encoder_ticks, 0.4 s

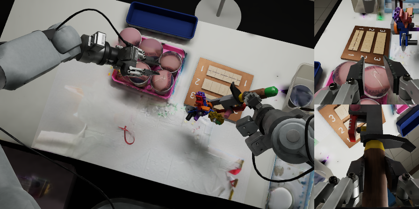R joints 4 31 -69 116 -38 -16 -43, 462 -138 265, 52 24 -82, 42 76 49, 28. L joints -3 -43 83 -64 -61 -25 43, 495 137 203, 15 -82 -55, -98 -18 0, 26. Camera 142 42 1317, 22 6 -97, 26 -97 0
2090,2397,1267,3367,1621,1870,1557,28,2010,1557,2994,1320,1349,1762,2537,26

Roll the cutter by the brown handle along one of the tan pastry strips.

1893,2314,1337,3344,1871,1899,1792,0,2010,1557,2994,1320,1349,1762,2537,27
